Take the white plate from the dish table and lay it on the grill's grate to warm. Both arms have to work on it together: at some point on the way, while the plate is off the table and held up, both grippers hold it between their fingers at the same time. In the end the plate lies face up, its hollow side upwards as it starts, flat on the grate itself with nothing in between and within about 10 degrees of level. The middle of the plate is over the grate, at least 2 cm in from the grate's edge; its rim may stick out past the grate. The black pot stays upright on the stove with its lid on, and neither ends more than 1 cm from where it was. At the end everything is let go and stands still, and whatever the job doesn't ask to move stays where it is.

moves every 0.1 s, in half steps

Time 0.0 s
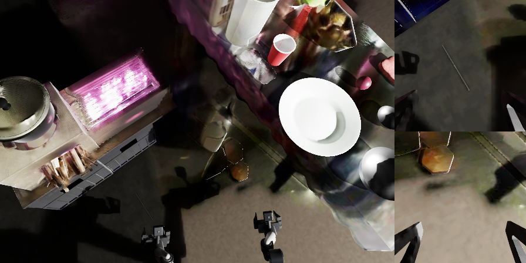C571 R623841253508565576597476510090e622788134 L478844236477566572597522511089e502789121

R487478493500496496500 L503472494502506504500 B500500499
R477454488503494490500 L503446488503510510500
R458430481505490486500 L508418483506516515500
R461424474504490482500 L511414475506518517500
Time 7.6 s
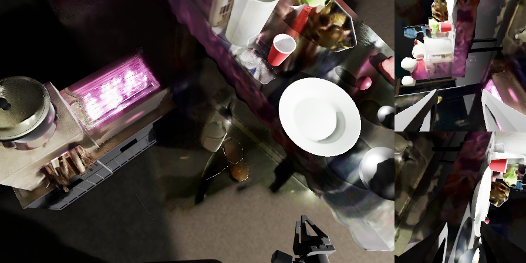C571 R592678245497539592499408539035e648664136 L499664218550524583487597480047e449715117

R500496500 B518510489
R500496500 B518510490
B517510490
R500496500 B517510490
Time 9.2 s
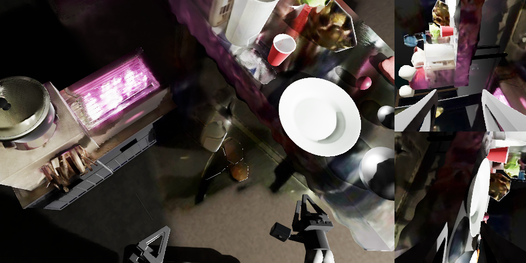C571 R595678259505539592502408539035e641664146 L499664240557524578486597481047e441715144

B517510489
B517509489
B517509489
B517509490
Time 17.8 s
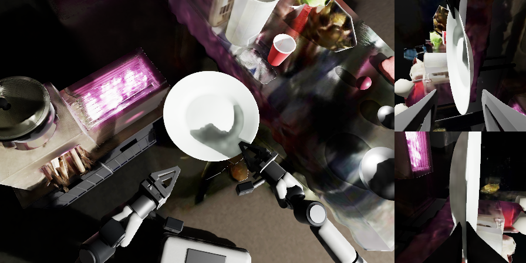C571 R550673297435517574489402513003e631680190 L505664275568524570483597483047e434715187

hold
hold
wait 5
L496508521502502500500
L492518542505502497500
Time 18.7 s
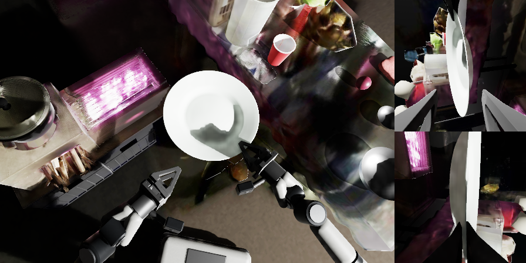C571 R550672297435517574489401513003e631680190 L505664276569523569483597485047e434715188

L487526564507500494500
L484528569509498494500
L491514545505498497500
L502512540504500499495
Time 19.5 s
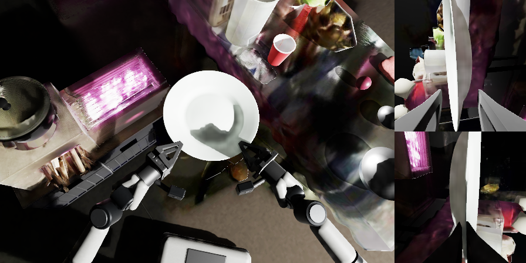C571 R550672297435517574489401513003e631680190 L509672296571516569487599491036e435708195

L527502531
L509498523500498500463
L500496510500498500465
L495492505502498500479
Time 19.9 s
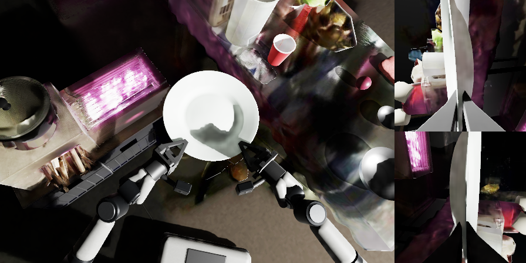C571 R550673297435517574489402513003e631680190 L512673298571516569487599490004e435705197

L495494505
L495496505
L493496504
R496498503 L487496509
R491500508 L484496511
R480502514 L473498520
R473504518 L464500526
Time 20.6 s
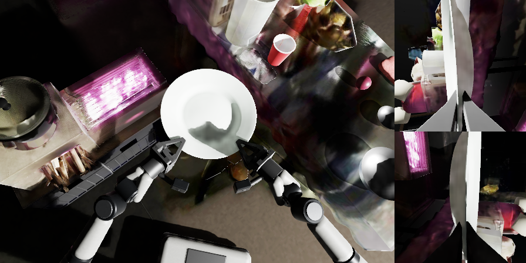C571 R548673299434517574489401513003e630681193 L509673300571516569487599490003e436705197

R464506524 L457502531
R459508529 L452502534
R452510534 L445504538
R448510535 L441504541
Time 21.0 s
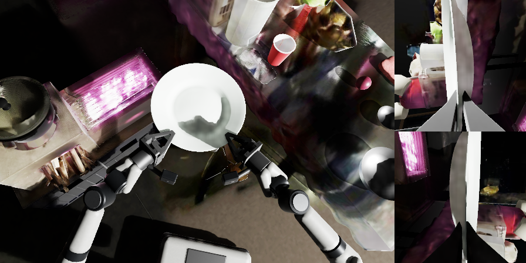C571 R539674305434516574490401513003e624683200 L501674306571516569487599490003e436704199

R446508536500500500518 L439504543
R444508534500498500518 L438504545
R453512528500498498535 L436502546
R459516521498500498522 L441494541
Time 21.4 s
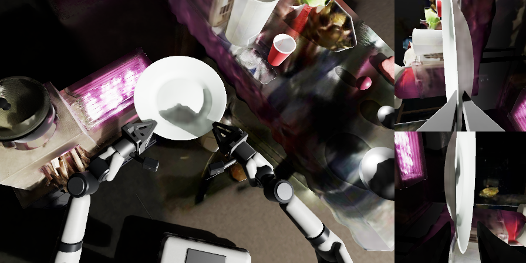C571 R531675312434515574490401512034e617685208 L487679315569518570487598488003e437701202

R472514512498500498512 L459488529
R485512507500500498519 L459490531504498499497
R491514506500500498518 L456494536504496499497
R493514506498500498512 L454494536504494499497
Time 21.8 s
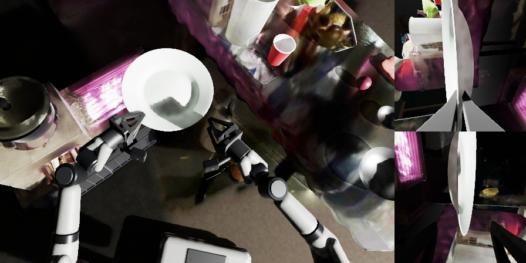C571 R528676313434515574490401512057e615686210 L478680322567518572486598489003e439697206

R494510501 L460514535502484498497e503486505
R496510499 L467530537504476497497e494502493
R498508498 L477522527504478499497
R498508498 L473526526504474497497
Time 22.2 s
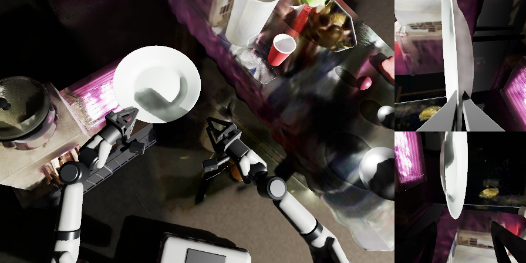C571 R527676314434515574490401512058e614686210 L472688329556518581488598486003e439698207

R498508500 L472532530504468497497
R498508500 L476546532502464500497
R500504500 L476552532502464500497
L475550530502462500497
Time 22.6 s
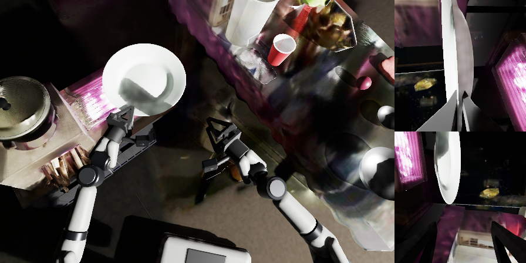C571 R527676314434516574490401512058e614686210 L466699335534519592494598483003e438702205

L478544531504462499497
L482542530504464501497
L486544531502464502497
L484550532502464500497e526464539
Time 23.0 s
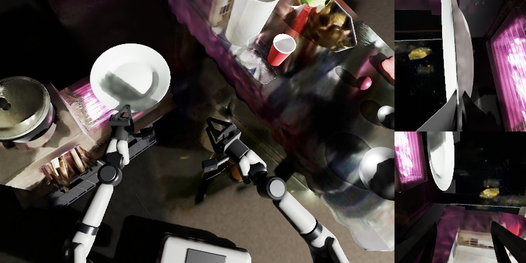C571 R527677314434516574490401512058e614686210 L460710342508518598499598483003e440701209

L484556534500464500497e537460552
L496526521500478502497
L496518521505480503497
L481524528506470501497
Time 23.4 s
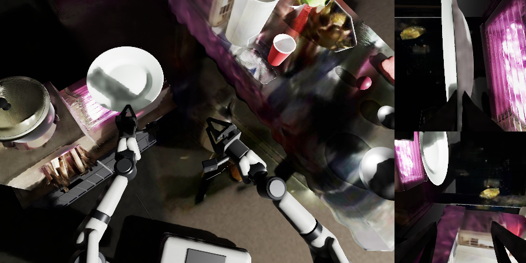C571 R527677314434516574490401512058e614686210 L458719346489518598503598482003e446697217

L484530524502476502497
L497544523498482502497
L483540528502474502497
L481530526505474503497
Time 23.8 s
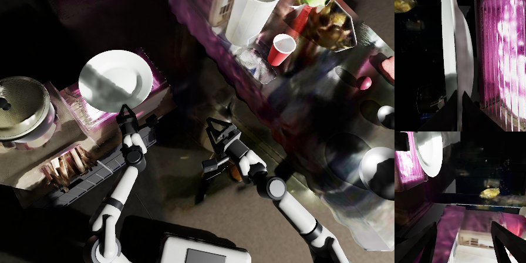C571 R527677313434516574490401512058e614686210 L453730351472520594506598481003e455700225

L497542523502486502497e549516541
L493550526502488502497e553522540
L485538526505488503497
L492546520502494502497
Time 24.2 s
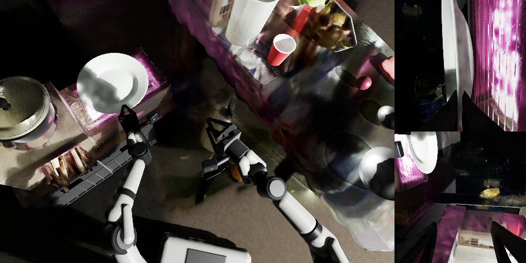C571 R527677313434516574490401512058e614686210 L450741355463520591508598482003e465704232

L498554519
L502536518
Re496530503 L510520516509504502497e520536510
R500504500 L511514512509504502497
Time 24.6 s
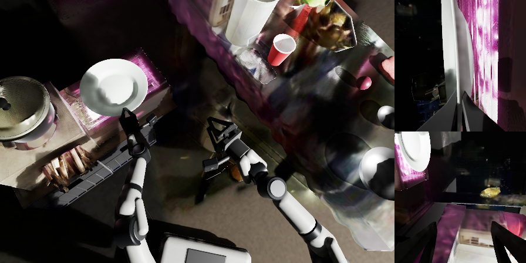C571 R528677314435516574490401512058e614688210 L449750357463521590508598480003e471708236

R495506497 L501518506507500503497
R495508497e496518501 L505508505506500501540e502522502
R495506497 L500508502504500501540
L500500502502500502534
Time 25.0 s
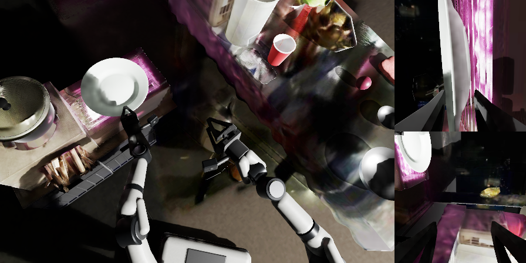C571 R528678314435516574489401512058e613691211 L450753357463520591508598482036e472711236

L500496502502500502514
R498496498 L500496502
L498496502
L498496500
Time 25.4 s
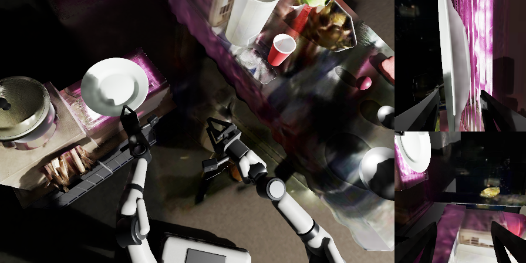C571 R528678314435516574490401512058e613691211 L450752357463520591508598482043e470712236

L500494502
L508494478
L519490455
Re496514501 L514490440504500499506e415518446
R498506498 L494494440502496500507
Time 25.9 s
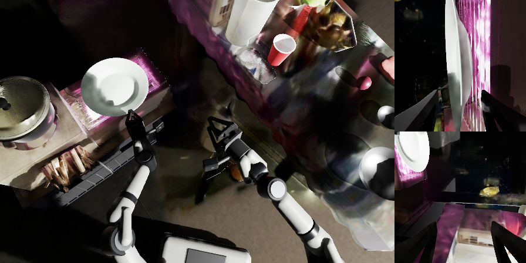C571 R528676314435516574490401512058e613692211 L456750349465518592507598483047e460713229

R496510499 L498496449500496500505
R498506498 L505488464
R498506498 L507482474502500502510
R500506500 L505488476502500502510
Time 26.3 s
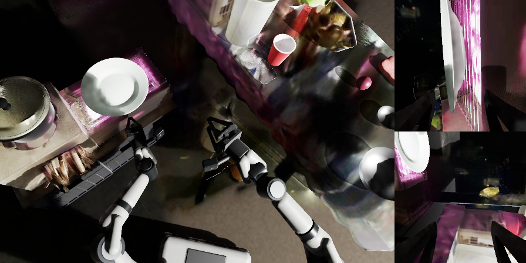C571 R528677314435515574490401512058e613693211 L457750342464520591507598482055e454714224

R500504500 L502486481502498502506
R500506500 L503486485
R500506500 L503492487
R500506500 L504486489
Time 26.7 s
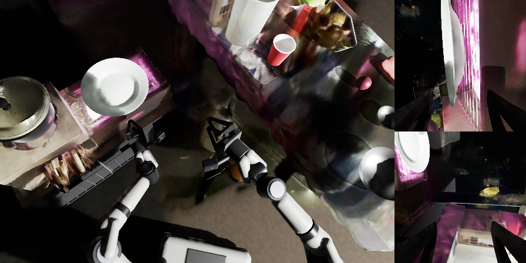C571 R528677314435516574490401512058e613693211 L458749339463520591507598482058e452714222

R500506500 L504484489
R500506500 L505486487
R500504500 L502490491
L500490498
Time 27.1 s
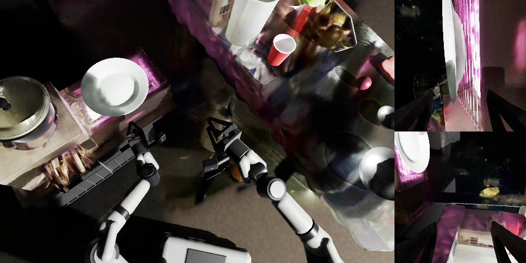C571 R528677314435516574490401512058e613693211 L459748337463520591507598482058e450714221

L498492502
L498492502
L498492502
L498492502
L498492502
L500496500
